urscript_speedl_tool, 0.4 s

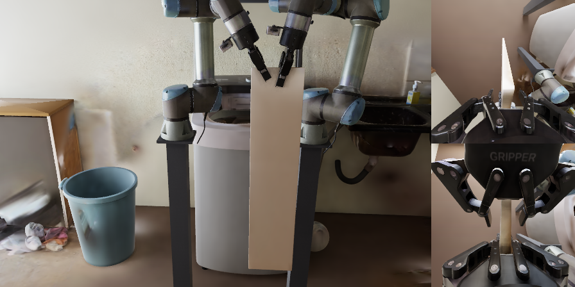R 212 252 1210, -22 97 1, 8 0 100, 21. L 168 231 1215, 52 86 -4, 7 0 100, 66. Camera 600, 0 36 93, 100 0 0

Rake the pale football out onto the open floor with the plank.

speedl(in_tool([0.000, 0.000, 0.000, 0.00, 0.00, 0.00]), a=5) # right
rq_move(255) # right
speedl(in_tool([-0.001, -0.002, -0.181, 0.00, 0.00, 0.00]), a=5) # left
rq_move(63) # left
